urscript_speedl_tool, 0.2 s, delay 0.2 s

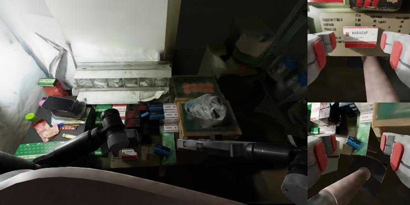R 174 669 241, -44 82 38, 90 42 14, 106. L -141 836 243, 0 100 0, 100 0 2, 106. Base. Head 12 54. Camera 878, 0 82 58, 100 0 0

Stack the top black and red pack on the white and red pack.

speedl(in_tool([0.000, 0.000, 0.000, 0.00, 0.00, 0.00]), a=5) # right
rq_move(0) # right
speedl(in_tool([0.135, 0.061, -0.120, -0.01, 0.04, 0.07]), a=5) # left
rq_move(1) # left
set_base([0.000, 0.000, 0.00])
set_head([0.00, 0.00])
